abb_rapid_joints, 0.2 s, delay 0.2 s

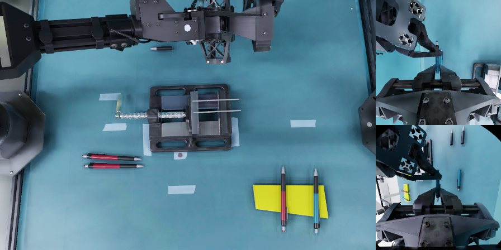R joints -48 20 5 35 77 -54, 220 -108 124, -47 34 -81, 86 0 -50, 8. L joints 15 28 -9 30 44 3, 214 -66 122, 46 -36 -81, -87 -1 -49, 8. Camera -156 1 782, 22 3 -98, -1 -100 -4
T_ROB_R: MoveAbsJ [-47.6,19.8,4.9,35.3,76.5,-53.9], vmax, fine, tool0;
T_ROB_R: g_MoveTo 8.1;
T_ROB_L: MoveAbsJ [14.9,27.6,-8.8,30.2,44.4,2.7], vmax, fine, tool0;
T_ROB_L: g_MoveTo 8.0;

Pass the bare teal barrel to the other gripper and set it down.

T_ROB_R: g_MoveTo 27.5;
T_ROB_L: MoveAbsJ [14.9,27.6,-8.8,30.1,44.4,2.7], vmax, fine, tool0;
T_ROB_L: g_MoveTo 0.0;
